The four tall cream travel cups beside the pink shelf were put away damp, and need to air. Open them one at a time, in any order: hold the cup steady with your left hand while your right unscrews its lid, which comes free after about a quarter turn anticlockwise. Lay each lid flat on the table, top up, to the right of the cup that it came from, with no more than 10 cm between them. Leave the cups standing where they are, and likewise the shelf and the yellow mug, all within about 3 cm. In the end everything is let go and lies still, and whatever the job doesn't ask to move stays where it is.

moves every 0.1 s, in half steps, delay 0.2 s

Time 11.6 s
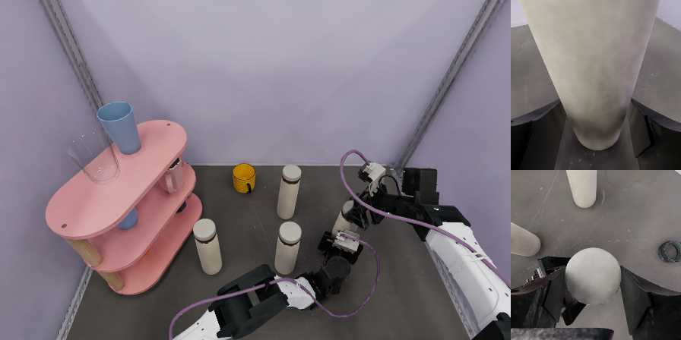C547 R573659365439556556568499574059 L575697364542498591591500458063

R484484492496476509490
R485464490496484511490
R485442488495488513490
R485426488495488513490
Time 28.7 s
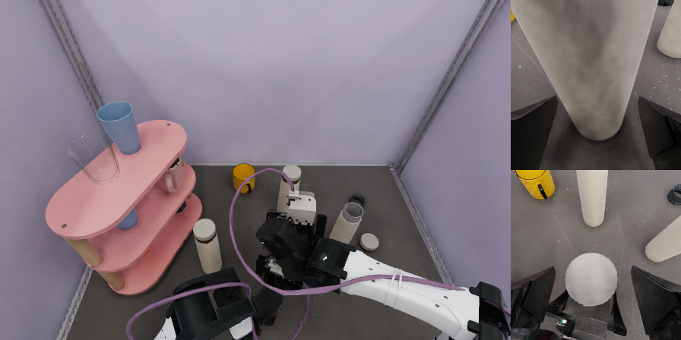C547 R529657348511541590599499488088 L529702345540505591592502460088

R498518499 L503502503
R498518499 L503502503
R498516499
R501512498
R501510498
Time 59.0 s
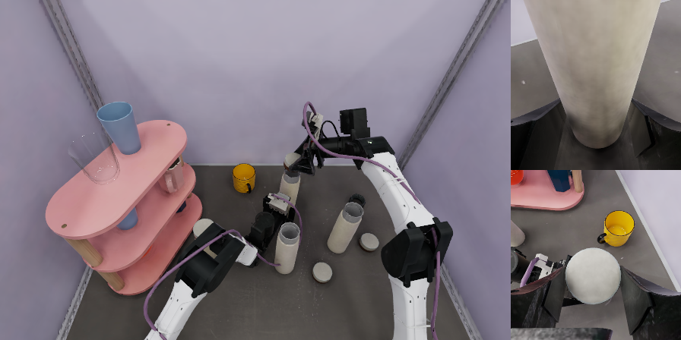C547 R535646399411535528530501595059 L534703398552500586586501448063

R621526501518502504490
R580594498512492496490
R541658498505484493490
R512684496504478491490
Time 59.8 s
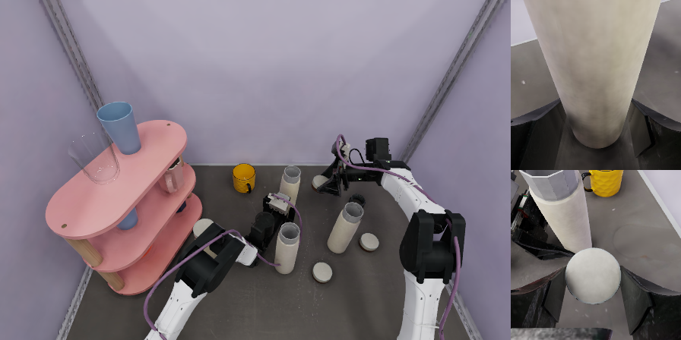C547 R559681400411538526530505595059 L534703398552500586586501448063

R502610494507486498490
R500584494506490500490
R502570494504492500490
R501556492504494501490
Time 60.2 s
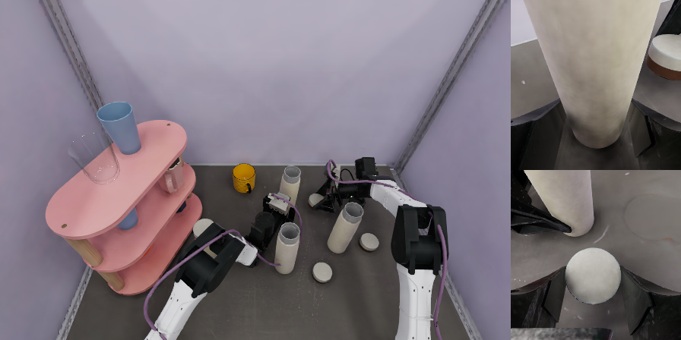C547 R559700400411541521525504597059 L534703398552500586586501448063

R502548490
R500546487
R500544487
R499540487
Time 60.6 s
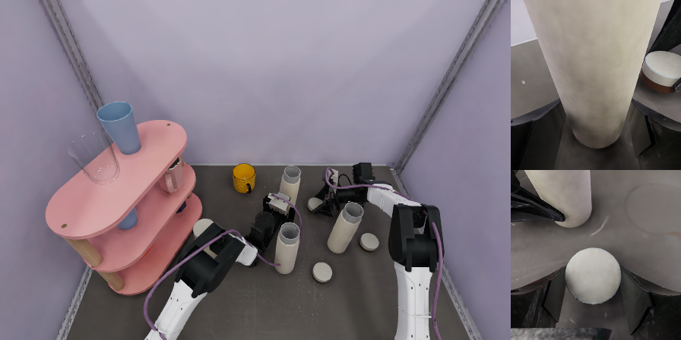C547 R559705400411541521524501597059 L534703398552500586586501448063

R499536485495496502490
R499530485495496502490
R499530485495496502490
R498518489496498500530 L501500498500500500527
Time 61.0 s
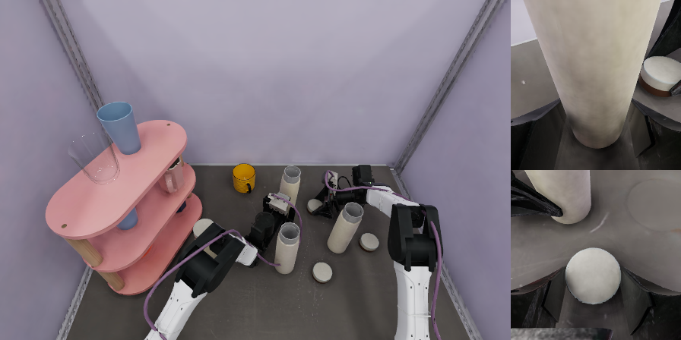C547 R559707400411540521524501597059 L534703398552500586586501448063

R496508492497498497530 L500500500500500500527
R496510492497498497526 L500500500500500500524
R496510492
R496510492 L500496500
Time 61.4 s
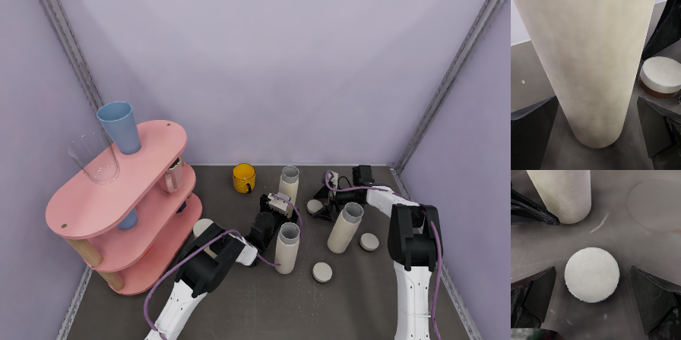C547 R560707400411540521523501597088 L534703398552500586586501448089

R496510492 L500494500
R496510492 L500494500
R498508493 L500494500
R500508496 L500494500
R501506498 L500494500
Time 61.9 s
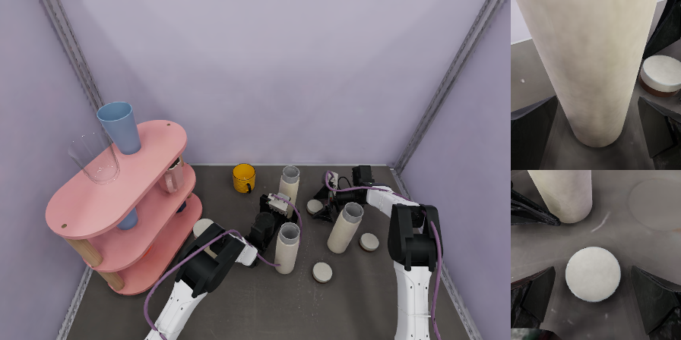C547 R560707399411541521523501597088 L534703398552500586586501448089

R501504498 L500494500
R500504500 L500494500
R501504498 L500496500
R500504500 L500496500
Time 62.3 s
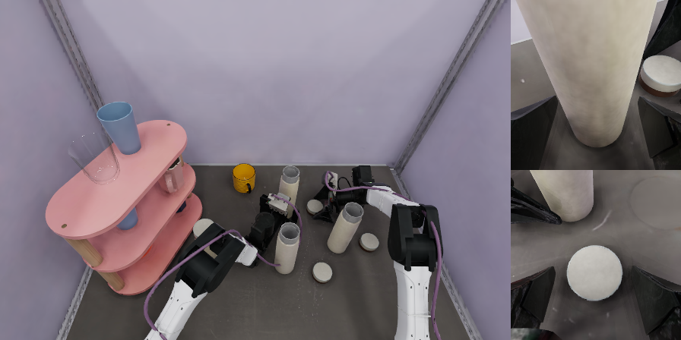C547 R560707399411541520523501597088 L534703398552500586586501448089

R500504500 L500496500
R500504500 L500496500
R500504500 L500496500
R500504500 L500496500
R500504500 L500496500
R500504500 L500496500
R500504500 L500496500
R500506500 L500496500
R500504500 L500496500
R500506500 L500496500
R499506497 L500496500
R498506499 L500496500
R500506500 L500496500
R501490498499502497500 L496486494503500497500
R501476498498504495500 L493476489
R491432496493512489500 L485476473504500495500
R480388497492518486500 L476474457506500496500
R463340486486536480500 L458464446505492491500
R450304475482548474500 L445454441504484489500
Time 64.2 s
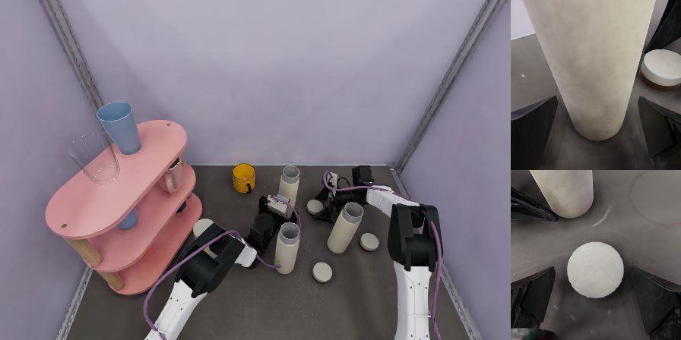C547 R560707398414546521526505596088 L531706395552503586586502448089

R444304456481566471500 L428454452501470485460
R445330435474580471500 L419456461499460485460
R450374422472590477500 L405468456493452489467
R456406419473596481500 L391484444488446493494
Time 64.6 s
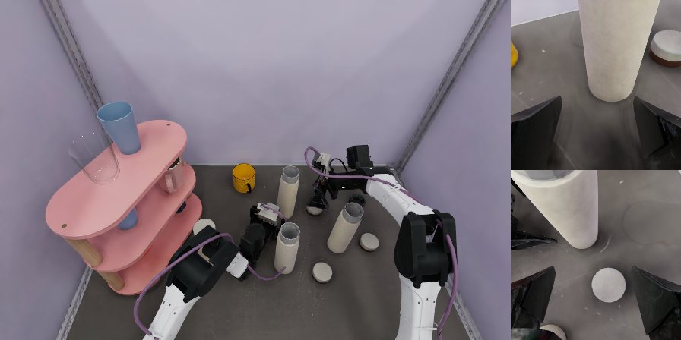C547 R549676394426557536545502589088 L521704388543504590590500457051

R446426416481594489500 L388490417483448500500
R435430418491592495500 L392492400482452504500
R408412427509576505500 L412494377482456508500
R386392440525564514500 L427498364484460513500
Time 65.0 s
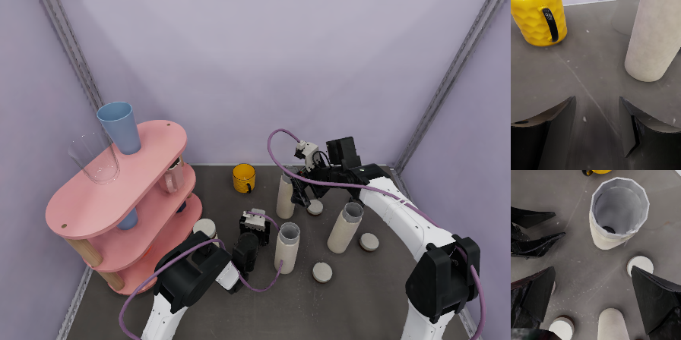C547 R535662381448568552573502569088 L505702377521510597598498479046

R372410450529552519500 L439502355487462512500
R361426461530546522500 L440506352489464511500
R355428465530544533500 L430504356494464504500
R350430467528544538500 L420502361498462499500
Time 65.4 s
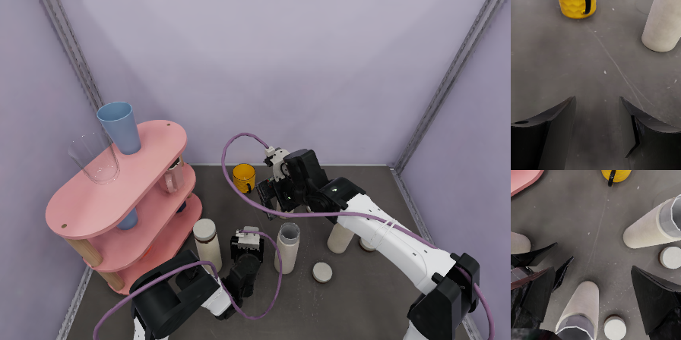C547 R512654366457564564582498557088 L500699356508516598600501492046

R347448464524540539500 L394496377504458500500
R345460459521538536500 L377494390510456502500
R366484458522524517500 L361496426511454511540
R385504459522514498500 L358498457509454516540
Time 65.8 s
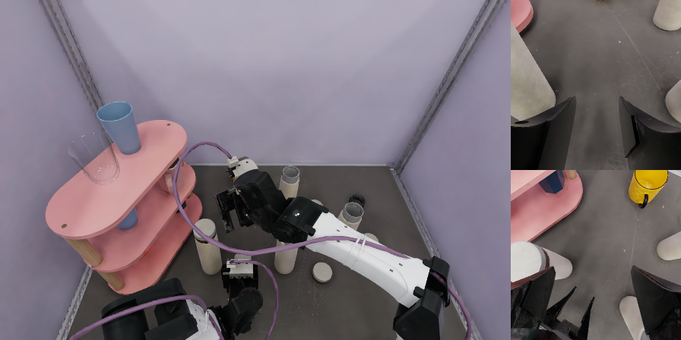C547 R487648355457552574587502549088 L491696337496514599600498504046

R424510474520510493500 L385502482504462517533
R449504489517508494500 L410504490503470516506
R483494504514510497500 L440508490499480515500
R500482513513510500500 L459514489497488514500
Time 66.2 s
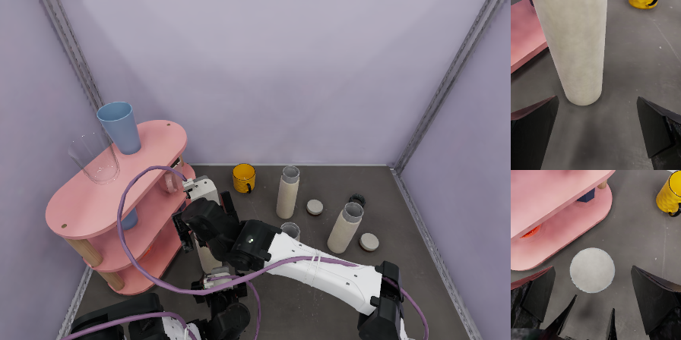C547 R468653346457549576586497550088 L477694332480509598598498520088

R507472515508510507500 L479512492496496511500
R507466515507508511500 L493512495497500507500
R507468515507506511500 L493512495497500507500
R504468512507506511500 L491512495497500507500
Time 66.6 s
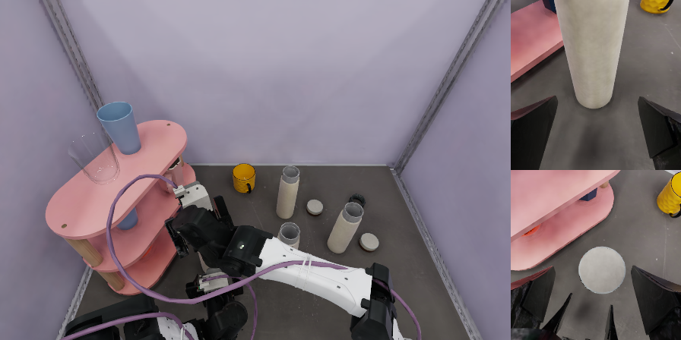C547 R468653346459548577587494550088 L475694332478509597597499522089

R504468512507506511500 L491514495496500509500
R504468512507506511500 L491514495496500509500
R504468512507506511500 L489516494496500511500
R504468512507506511500 L489516494496500511500
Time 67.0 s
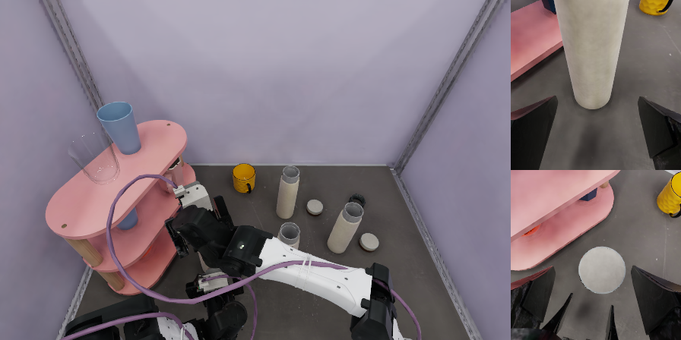C547 R468653346459548577587494550088 L475693332478509597597497522089

R504470512507506511500 L489518494495500513500
R505472510505506508500 L489518494495500513500
R508476507504506506500 L488518493495500513500
R509480505502504505500 L488518493495500513500
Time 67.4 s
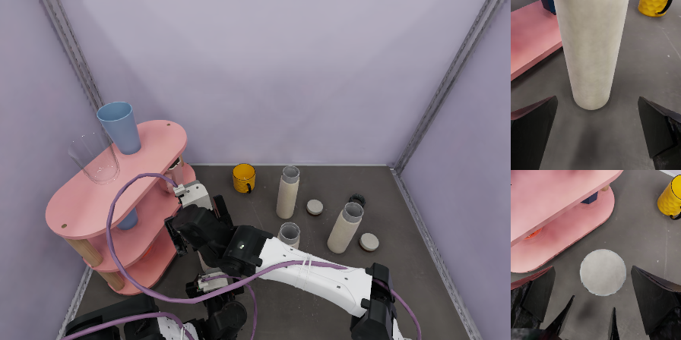C547 R467652347458546578587496549088 L476693332478508597597497522089

R509480505502504505500 L488518493493500512500
R507480505502504505500 L488518493493500512500
R507480503502504505500 L488518493493500512500
R507480503502504505500 L488516493495500513500
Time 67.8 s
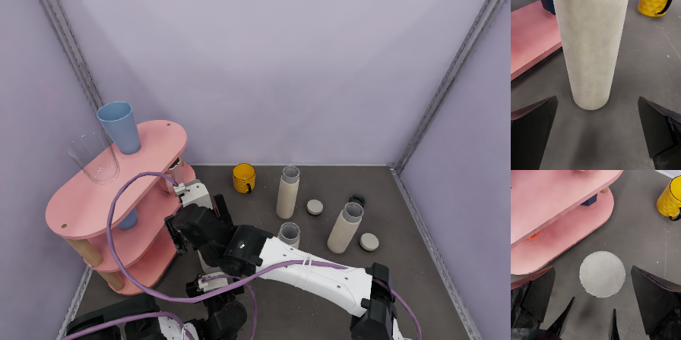C547 R467652347458546578587496549088 L475693332478508597597497522089

R507480503502504505500 L489516494496500511500
R507480503502504505500 L489516494496500511500
R507480503502504505500 L489516494496500511500
R507480503502504505500 L488518493494500511500
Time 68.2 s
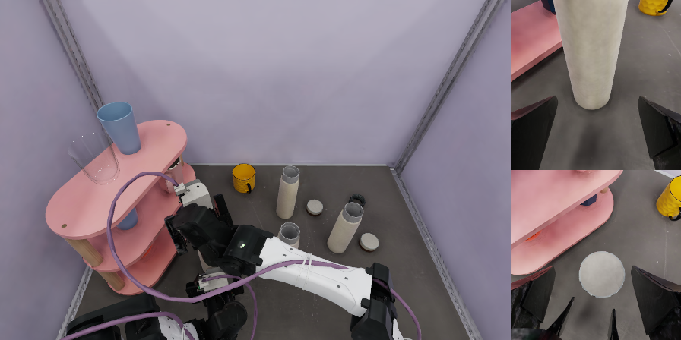C547 R467652347458546578587496549088 L476693332478508597597497522089

R506482502 L488518493493500512500
R504486501 L488518493493500512500
R501496503 L488516493495500513500
L489516494496500511500
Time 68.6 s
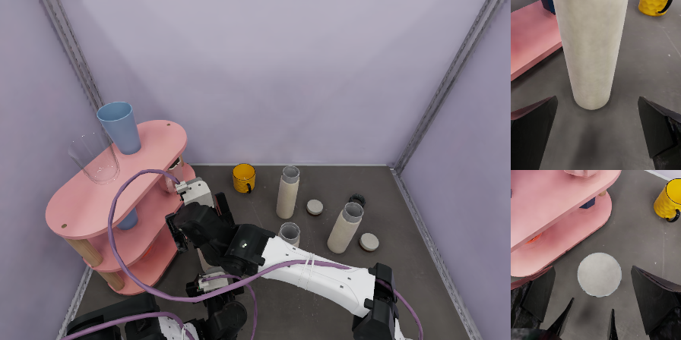C547 R468649347458544579588497548088 L475694332478508597597498522089

R497506501 L489514494496500511500
R497506501 L489516494494500511500
R498506499 L488516493494500511500
R498506499 L488516493494500511500
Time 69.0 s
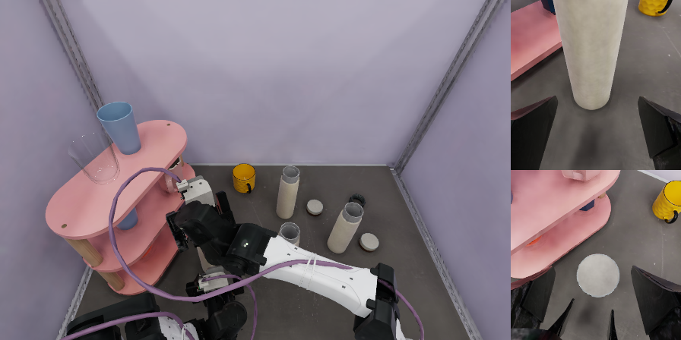C547 R468648348458544580588497548088 L475693332478508597597497522089

R498506499 L489516494496500511500
R498506499 L489514494496500509500
R498506499 L489514494496500509500
R498506499 L489516494496498511500
